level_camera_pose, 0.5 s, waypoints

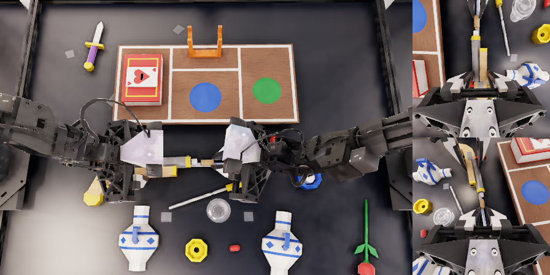R 17 677 138, -71 70 10, 15 1 99, 12. L -133 676 127, 33 94 1, 4 0 -100, 39. Camera 693, -1 96 27, 100 1 0
R504669284429570510515501599012 L467669282533594501504500400039

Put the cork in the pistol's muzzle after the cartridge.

R503668285428569510515501599000 L467669282533594501504500400025
